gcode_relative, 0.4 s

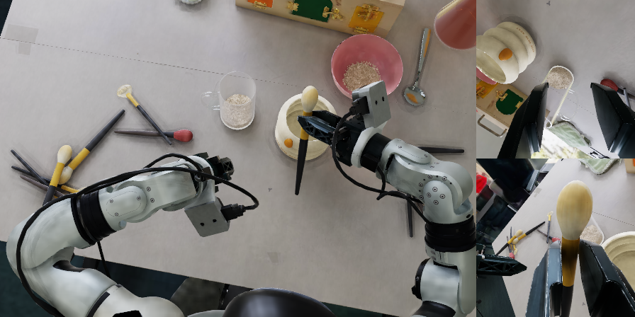R 355 13 207, 35 87 -36, 64 -50 -59, 13. L 260 132 138, 40 -22 -89, -42 82 -39, 39. Camera 91 54 908, 24 6 -97, 25 -97 0

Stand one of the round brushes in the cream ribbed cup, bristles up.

T1 G91 G1 X30.3 Y-3.5 Z20.6 A-0.5 B-9.4 C-6.2 S0.0
T2 G91 G1 X29.1 Y40.6 Z-17.6 A3.5 B-0.2 C11.0 S39.4
